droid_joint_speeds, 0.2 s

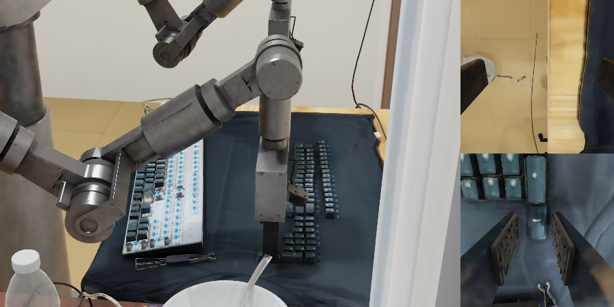R joints 143 -100 -92 -69 -5 123 5, 510 -205 31, 0 0 -100, 3 -100 0, 27. L joints -118 -88 105 -108 -12 134 -21, 476 423 53, -1 0 -100, 2 -100 0, 94. Camera 573 -1208 713, -11 88 -46, 99 13 0

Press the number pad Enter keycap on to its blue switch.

[-0.01, 0.00, 0.00, 0.01, 0.00, -0.02, 0.00, 0.72, 0.00, 0.00, 0.00, 0.00, 0.00, 0.00, 0.00, 0.00]
